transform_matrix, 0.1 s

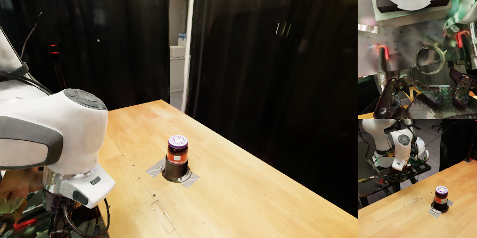R 212 21 36, -35 5 -94, 13 99 0, 89. Camera 307 -314 472, 50 73 -47, 84 -54 5
matrix: -0.927 0.134 -0.351 0.212 0.124 0.991 0.052 0.021 0.355 0.005 -0.935 0.036; gripper: 0.089

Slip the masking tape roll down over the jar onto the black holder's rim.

matrix: -0.927 0.134 -0.351 0.212 0.122 0.991 0.056 0.022 0.355 0.009 -0.935 0.031
